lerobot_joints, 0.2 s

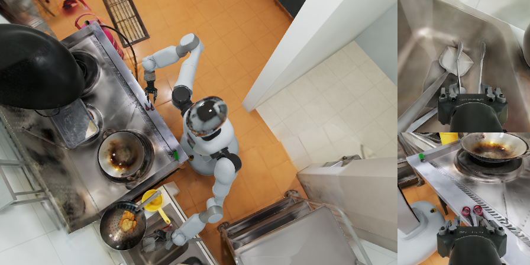R joints -149 45 83 100 30 13 -60, 144 -474 260, 46 50 -73, 74 -68 0, 39. L joints 32 -58 9 -30 -62 24 17, 682 363 52, 64 -25 -73, 5 -93 36, 61. Camera 146 160 1754, -11 -16 -98, -82 57 0
{"right_j1.pos": -149.2, "right_j2.pos": 45.3, "right_j3.pos": 83.2, "right_j4.pos": 99.8, "right_j5.pos": 29.6, "right_j6.pos": 13.2, "right_j7.pos": -60.5, "right_grip.pos": 38, "left_j1.pos": 31.6, "left_j2.pos": -58.1, "left_j3.pos": 9.4, "left_j4.pos": -30.1, "left_j5.pos": -62.2, "left_j6.pos": 24.4, "left_j7.pos": 17.4, "left_grip.pos": 60}

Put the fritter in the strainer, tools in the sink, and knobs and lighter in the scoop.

{"right_j1.pos": -149.1, "right_j2.pos": 45.3, "right_j3.pos": 83.2, "right_j4.pos": 99.8, "right_j5.pos": 29.6, "right_j6.pos": 13.3, "right_j7.pos": -60.5, "right_grip.pos": 37, "left_j1.pos": 31.6, "left_j2.pos": -58.1, "left_j3.pos": 9.5, "left_j4.pos": -29.6, "left_j5.pos": -62.1, "left_j6.pos": 24.2, "left_j7.pos": 17.8, "left_grip.pos": 98}
